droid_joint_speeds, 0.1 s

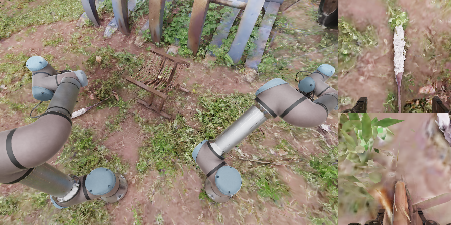R joints 33 -39 62 -110 -93 4, 527 -872 28, -6 1 -100, 86 50 -5, 45. L joints 106 -84 107 -119 -93 77, 482 549 215, 13 -2 -99, 86 50 11, 88. Camera -145 -40 1075, 51 2 -86, 0 -100 -2

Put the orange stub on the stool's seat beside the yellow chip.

[0.00, -0.01, 0.04, -0.03, 0.00, 0.00, 0.49, 0.00, 0.00, 0.00, 0.00, 0.00, 0.00, 0.00]
